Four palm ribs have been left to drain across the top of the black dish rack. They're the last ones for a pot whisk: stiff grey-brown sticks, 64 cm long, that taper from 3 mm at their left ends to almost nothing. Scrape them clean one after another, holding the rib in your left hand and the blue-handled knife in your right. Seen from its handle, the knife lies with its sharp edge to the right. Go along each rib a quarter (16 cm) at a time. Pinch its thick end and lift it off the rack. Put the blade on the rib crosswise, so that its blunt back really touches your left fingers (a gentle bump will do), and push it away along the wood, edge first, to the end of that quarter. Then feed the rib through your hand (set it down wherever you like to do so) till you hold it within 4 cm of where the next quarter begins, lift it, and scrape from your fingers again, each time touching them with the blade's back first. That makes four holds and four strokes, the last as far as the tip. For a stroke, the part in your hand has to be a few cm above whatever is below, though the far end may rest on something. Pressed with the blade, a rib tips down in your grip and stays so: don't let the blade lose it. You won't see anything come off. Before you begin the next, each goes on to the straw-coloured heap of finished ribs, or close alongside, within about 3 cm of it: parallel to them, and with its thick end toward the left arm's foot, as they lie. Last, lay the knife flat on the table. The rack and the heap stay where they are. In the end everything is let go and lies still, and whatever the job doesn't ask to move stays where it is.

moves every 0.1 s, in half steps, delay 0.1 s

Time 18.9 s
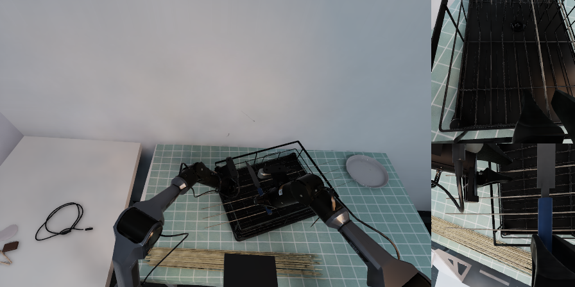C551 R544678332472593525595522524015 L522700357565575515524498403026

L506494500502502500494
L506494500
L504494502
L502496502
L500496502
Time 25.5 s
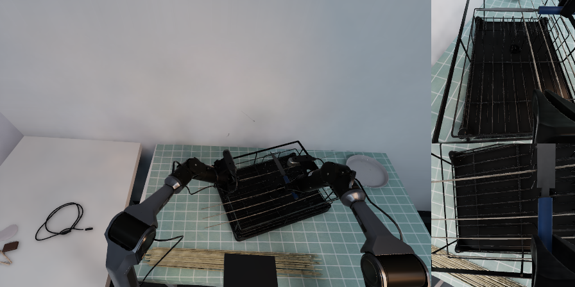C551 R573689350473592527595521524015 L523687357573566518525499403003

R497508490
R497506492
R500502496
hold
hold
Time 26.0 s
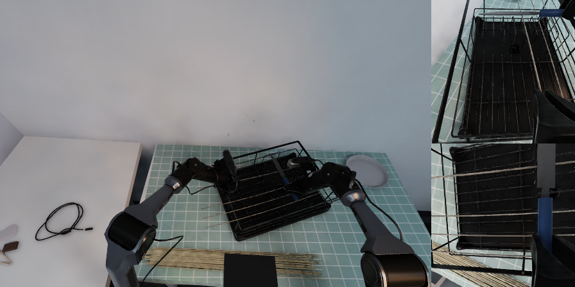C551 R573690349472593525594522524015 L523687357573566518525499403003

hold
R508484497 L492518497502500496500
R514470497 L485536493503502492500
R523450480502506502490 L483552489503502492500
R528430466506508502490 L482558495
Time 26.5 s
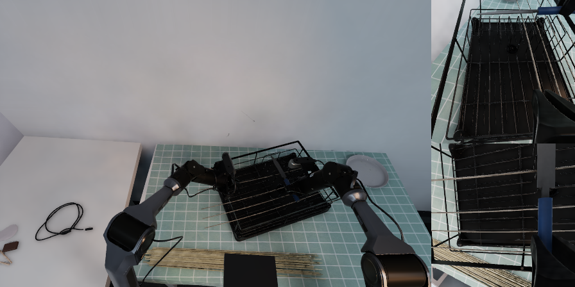C551 R573689348472593523594523524015 L523689355575564517523499403003

R527428462508510501490 L486558499500498504500
R522436464508510499490 L490556503497498512500
R513458479506506500490 L492546503495498512500
R507474491506504500490 L494536500495498508500
R506484500504504498490 L494528500496498506514
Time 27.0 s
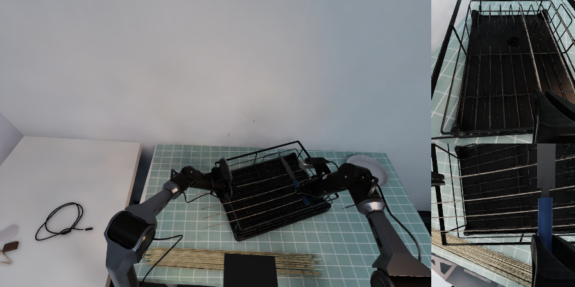C551 R577679341471593524595524520015 L521696355575564518523501403003

R506486502506502498490 L496524500496500506514
R504486502506502500490 L496524500496500506508
R504486504506502498490 L498524498496500504500
R504488504 L498516500
R502492504 L500510498
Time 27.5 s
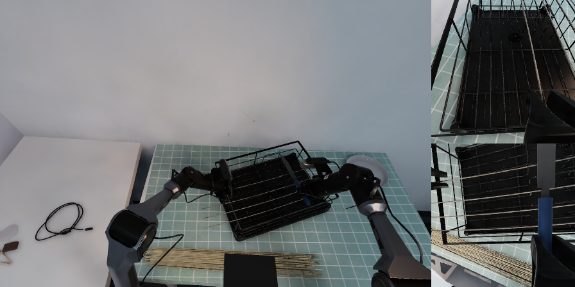C551 R578679340472593525595524520015 L520698355574565518524500403016

R502494504 L514490501
R500494504 L530472506
R500496504 L559466516498500504506
L580468523498498506506
L608480529497496510513
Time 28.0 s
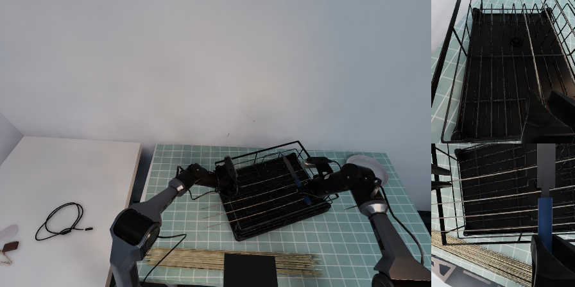C551 R578678341472593526595523520015 L526696358572566518524500403020

L627490535495494512510
L629494535495494514513
L618498532493494515509
L588506522495494512508
L561514516497496508500
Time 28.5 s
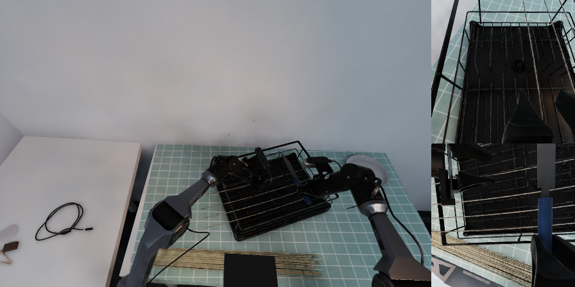C551 R578678341473592526595523520015 L551695365566573518526500404039

L537524509498498506500
L524532506
L512522501498500502495
L506506500500500500495
L504492500502500498494
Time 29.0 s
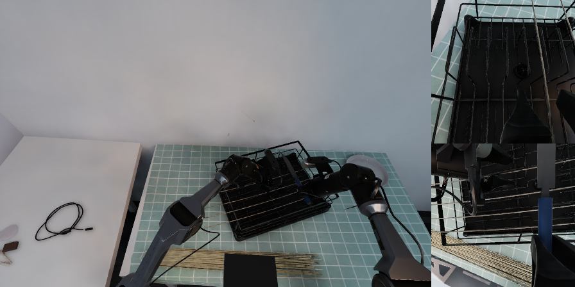C551 R578678341473592526595523520015 L558701367563576517527499404040

L504486500502500498494
L504486500502500498494
L504486500502500498494
L504488500502500498494
L502490500502500498494
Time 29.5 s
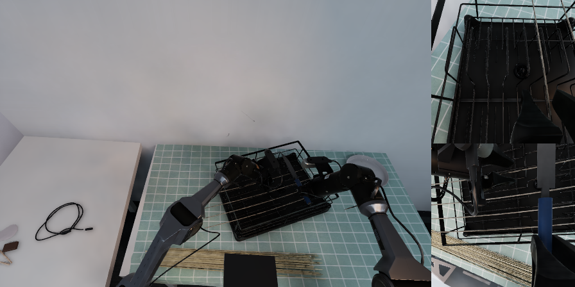C551 R578678341473592526595523520015 L558701367563576517528499404028

L500492500502500498494
L500494500502500498494
L500494500
hold
hold
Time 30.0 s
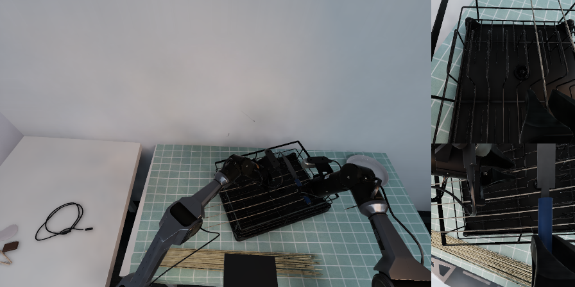C551 R578678341473592526595523520015 L558700367563575518528500404020

hold
hold
hold
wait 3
L500500500500500500495
L500500500500500500495
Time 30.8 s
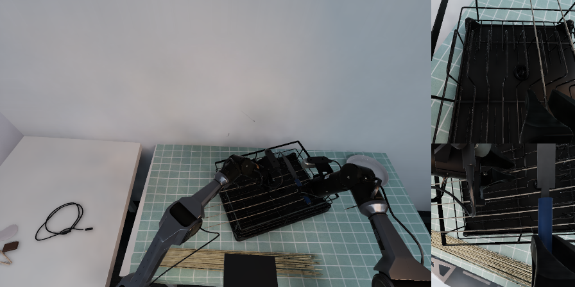C551 R578678341473592526595523520015 L558700367563575518528500404019

L500500500500500500494
L500500500500500500495
L500500500500500500495
L500500500500500500495
L500500500500500500495
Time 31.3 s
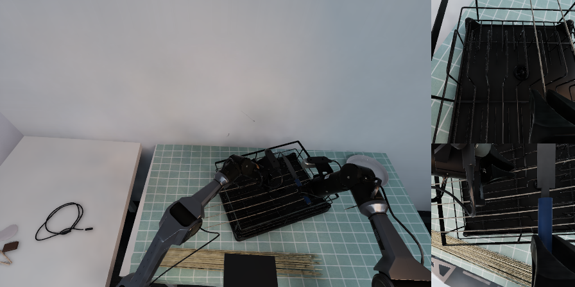C551 R578678341473592526595523520015 L558700367563575518528500404007

L500500500500500500495
hold
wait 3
R486502505 L500476500502500494507
R475504510 L500450500503500488500
R467506514 L500430502505510484500
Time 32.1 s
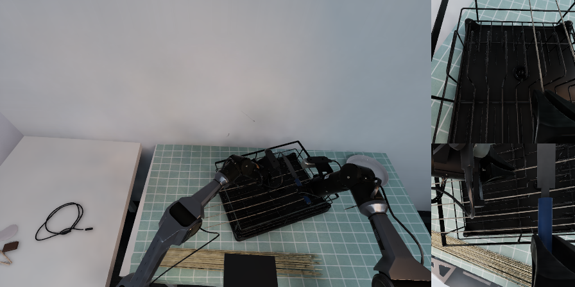C551 R578677341473592527595522520015 L559699366564574518528499404003

R465510516 L500420504505520484500
R477512514 L496446504503516490500
R489510509 L490478505500510496500
R496508504 L492508505
R498508502 L494512502
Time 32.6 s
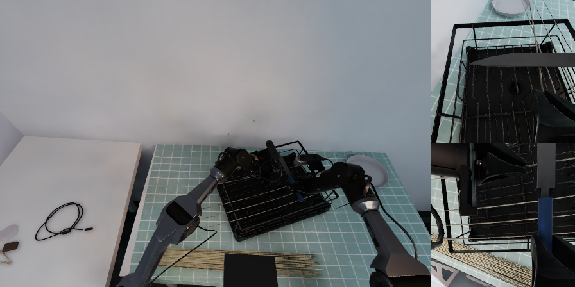C551 R573677343472592528595523519015 L560686366573567515519501402003

R498508502 L494512504
R498508502 L494512504
R500506502 L496510504
R500504500 L496506504
hold
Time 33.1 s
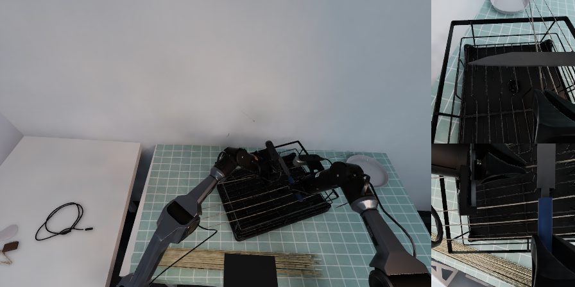C551 R573678344473592527595523519015 L560688366572568513518500402003

hold
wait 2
R496522498
R490544499
R484546497
R480534495
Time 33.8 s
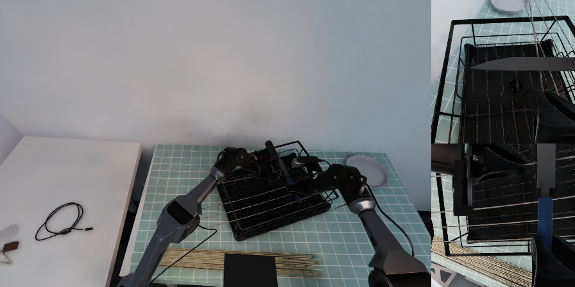C551 R572682344473592527596522519015 L559688367572568513518500402003

R472520494
R465512492
R476508494
R490508495
R516508497
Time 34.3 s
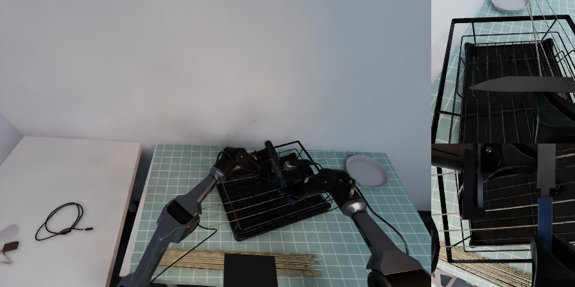C551 R567684344473592528596522519015 L559688367572568513519499402003

R536506500
R556506504
R569506505
R577506509494498502490
R583508510494498504490
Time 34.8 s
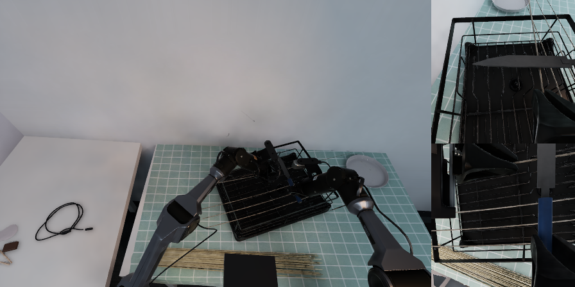C551 R576685346474592529596521519015 L559688367572568513519499402003

R585512510494498504490
R585516510494498504490
R585520510494498502490
R585522510496498502490
R583524510496498504490
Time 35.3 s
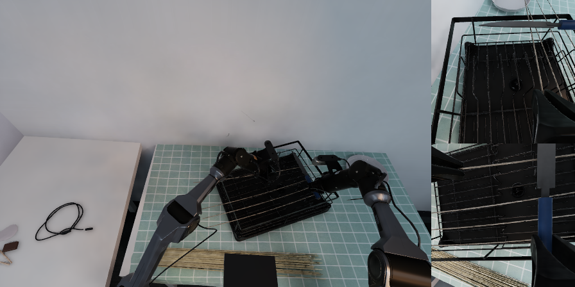C551 R594687350474592528596521519015 L559688367572568513519499402003

R583526510496498504490
R575522511496498504490
R567518509496496504490
R538510503496496504490
R516504497498498506490
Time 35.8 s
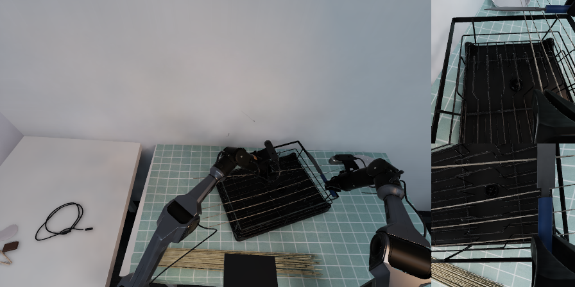C551 R611692354474593528596521519015 L559688367572568513519499402003

R500500494498498506490
R495498492498498506490
R493498492
R493498492
R496500494
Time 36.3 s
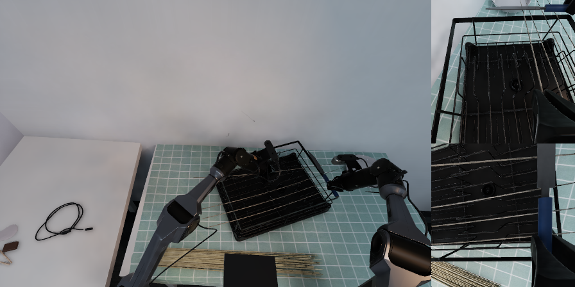C551 R612692354473592528596522519015 L559688367572568513519499402003

hold
hold
hold
hold
R504478502502506502490 L470504498500498498500
R506454502506512504490 L440508496
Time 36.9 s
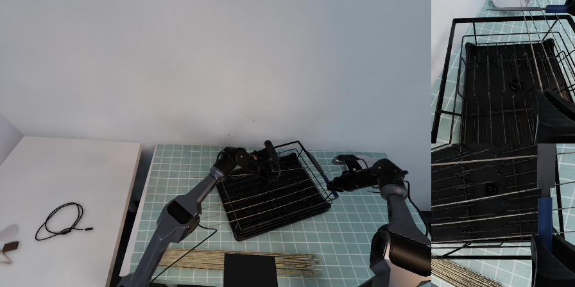C551 R612692353471592527595524520015 L559688367572568513519499402003

R492440503510512505490 L398514497502496494500
R474430504512510505490 L364520503502494494500
R450430503510510501490 L346524505503492492500
R436434502508514499490 L344524501503494492500
R424442503506512500490 L345524497503494492500
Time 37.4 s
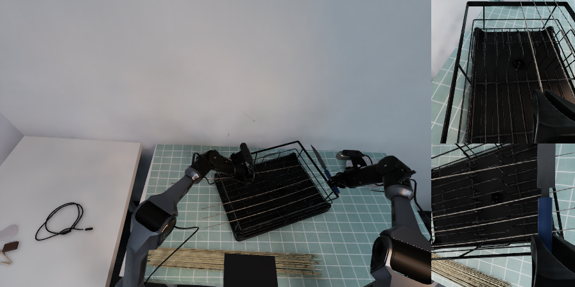C551 R608682354470590532595526514015 L535689366574565516522499402003

R426448501504508498490 L345524495501496492500
R428456499 L353524492499496492500
R426462499504502498490 L363524489499498492500
R422470499504494498490 L403534483497502492500
R420476500506486498490 L438542480496504494500
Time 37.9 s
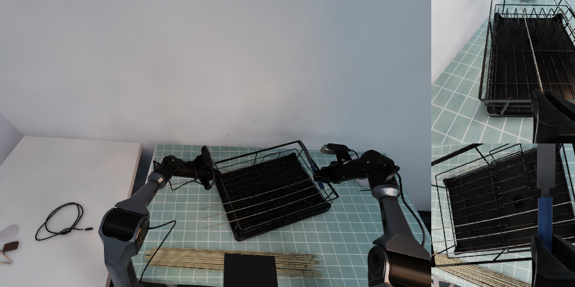C551 R592675354470590533595527511015 L504692367576560524529502404003

R420482502504488496490 L467546480496504496500
R420484502502492494490 L483548479494506496500
R420484504502494494490 L493546482494504496500
R420488504504492496490 L495544486494504498500
R420492506504492496490 L499546488492502499500
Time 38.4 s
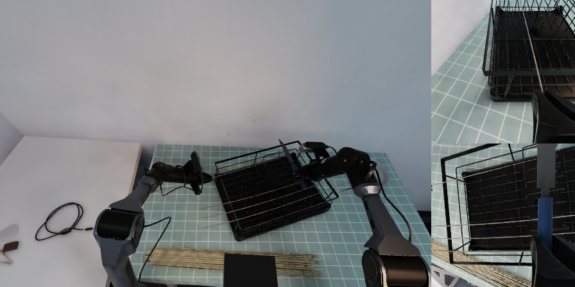C551 R575673353469590529594526520015 L497698365577559524528503404003

R418496508502494496490 L499546490492502499500
R424496509502496496490 L499546492492500499500
R431496511502496496490 L499546492492502499500
R457496509 L497544490490500501500
R479496510 L497542490490500501500
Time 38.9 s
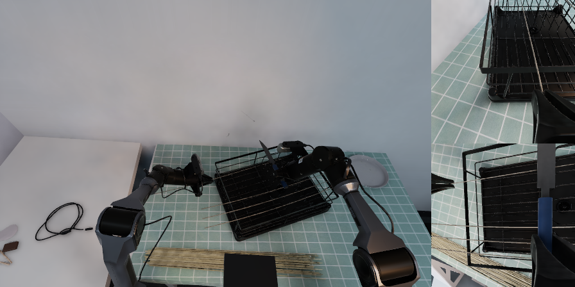C551 R559673353468591526593525526015 L498700365578557525527504404003

R494496506 L495542488488500503514
R501494508 L495542488488502503513
R502494506 L495536488490502503508
R502494506 L497528486492502503500
R502496506 L497520488494502500500
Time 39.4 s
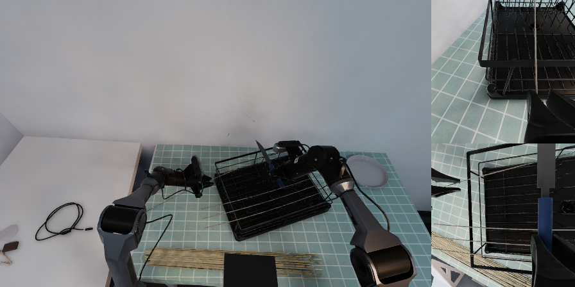C551 R557673354468591526593525526015 L497703365578558524528502404015

R500496506 L499512492
R498496504 L494484494
L492456495
L502438498
L516424505502500494500
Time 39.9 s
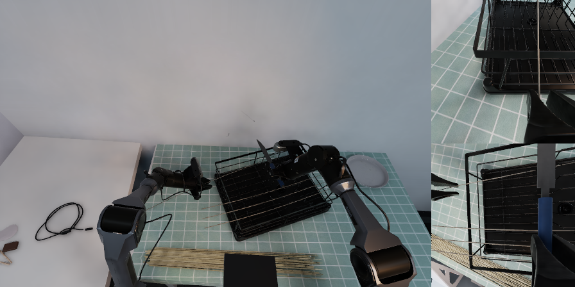C551 R557673354469591527594524526015 L496704364577560521527499404015

L561424518505498488509
L598428527507498483509
L629428535507498481511
L637432543507494479507
L625442541505492480508
